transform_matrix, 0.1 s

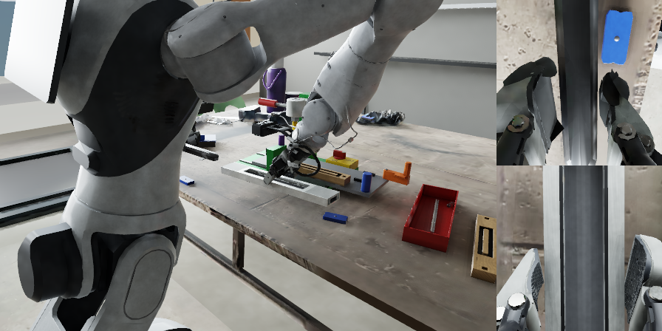R 298 -103 66, -3 62 -79, 100 6 1, 60. L 230 194 99, 5 -42 -91, -99 -11 0, 28. Camera -370 -711 445, 64 68 -36, 73 -68 0
right matrix: -0.053 0.998 -0.033 0.298 0.785 0.062 0.617 -0.103 0.618 0.007 -0.787 0.066; gripper: 0.060
left matrix: 0.105 -0.993 0.047 0.230 -0.901 -0.115 -0.418 0.194 0.420 0.001 -0.907 0.099; gripper: 0.028

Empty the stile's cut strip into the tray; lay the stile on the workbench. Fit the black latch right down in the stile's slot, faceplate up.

right matrix: -0.100 0.992 -0.073 0.294 0.760 0.124 0.638 -0.041 0.642 0.008 -0.766 0.054; gripper: 0.019
left matrix: 0.105 -0.993 0.048 0.230 -0.901 -0.115 -0.418 0.194 0.421 0.001 -0.907 0.099; gripper: 0.000
